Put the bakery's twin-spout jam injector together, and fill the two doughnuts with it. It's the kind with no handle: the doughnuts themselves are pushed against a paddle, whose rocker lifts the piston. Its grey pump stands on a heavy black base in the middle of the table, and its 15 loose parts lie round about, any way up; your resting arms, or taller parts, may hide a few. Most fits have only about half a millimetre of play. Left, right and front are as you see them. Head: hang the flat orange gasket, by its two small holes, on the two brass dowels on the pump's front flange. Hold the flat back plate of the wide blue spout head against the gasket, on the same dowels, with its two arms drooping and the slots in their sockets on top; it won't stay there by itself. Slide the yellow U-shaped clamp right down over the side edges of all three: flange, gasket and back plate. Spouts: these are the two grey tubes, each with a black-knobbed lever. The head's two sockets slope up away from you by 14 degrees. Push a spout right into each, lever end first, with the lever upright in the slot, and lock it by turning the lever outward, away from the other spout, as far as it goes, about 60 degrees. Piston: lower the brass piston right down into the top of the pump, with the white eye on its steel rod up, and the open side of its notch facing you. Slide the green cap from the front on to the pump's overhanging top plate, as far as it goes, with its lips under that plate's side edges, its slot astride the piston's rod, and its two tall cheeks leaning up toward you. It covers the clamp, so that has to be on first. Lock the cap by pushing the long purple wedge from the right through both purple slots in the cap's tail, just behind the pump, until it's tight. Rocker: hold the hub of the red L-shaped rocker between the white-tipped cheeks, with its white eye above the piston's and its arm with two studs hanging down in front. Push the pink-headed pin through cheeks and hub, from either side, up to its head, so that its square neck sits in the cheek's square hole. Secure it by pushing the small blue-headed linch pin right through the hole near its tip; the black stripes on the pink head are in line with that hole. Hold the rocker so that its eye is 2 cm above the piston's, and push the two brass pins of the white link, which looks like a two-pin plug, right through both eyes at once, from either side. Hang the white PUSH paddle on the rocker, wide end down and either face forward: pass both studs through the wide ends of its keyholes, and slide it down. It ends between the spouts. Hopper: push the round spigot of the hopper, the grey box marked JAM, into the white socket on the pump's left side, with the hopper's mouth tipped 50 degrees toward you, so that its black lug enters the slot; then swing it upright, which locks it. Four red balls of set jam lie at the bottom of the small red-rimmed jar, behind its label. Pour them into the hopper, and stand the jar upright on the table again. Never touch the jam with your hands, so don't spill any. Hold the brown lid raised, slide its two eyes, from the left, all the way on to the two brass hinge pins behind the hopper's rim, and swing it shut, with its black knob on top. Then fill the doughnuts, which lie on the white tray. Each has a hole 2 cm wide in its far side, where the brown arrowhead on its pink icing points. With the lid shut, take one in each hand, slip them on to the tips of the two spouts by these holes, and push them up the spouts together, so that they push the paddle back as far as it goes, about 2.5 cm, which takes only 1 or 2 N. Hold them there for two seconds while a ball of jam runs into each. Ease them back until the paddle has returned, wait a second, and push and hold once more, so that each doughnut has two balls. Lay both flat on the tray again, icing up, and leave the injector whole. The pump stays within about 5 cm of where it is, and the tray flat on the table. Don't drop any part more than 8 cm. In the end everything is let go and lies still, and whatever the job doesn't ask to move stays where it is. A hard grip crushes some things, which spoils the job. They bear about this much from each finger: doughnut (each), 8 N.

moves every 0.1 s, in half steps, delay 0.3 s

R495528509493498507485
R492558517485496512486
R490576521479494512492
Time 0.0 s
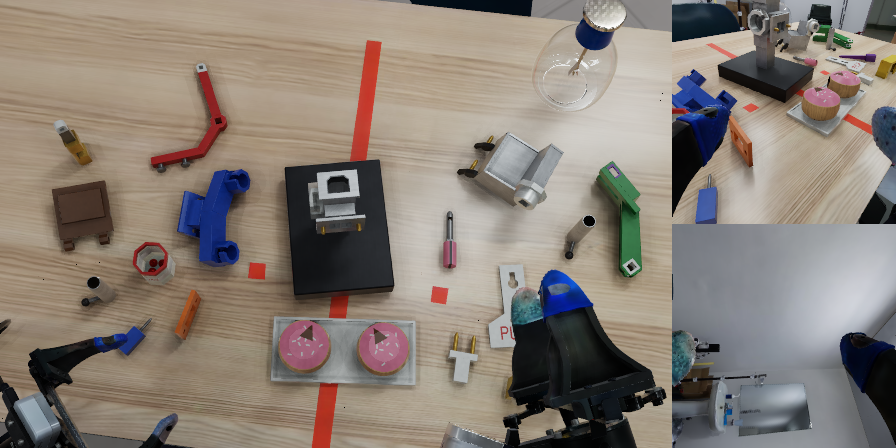C571 R528632284469491595496401489091e545628183 L449699279579498561561496421092e421651219

R486576522477494513500 Le483492508
R480574520476496515500 Le479490510
R482564516477498513500 L500504498
R478562517477496513500
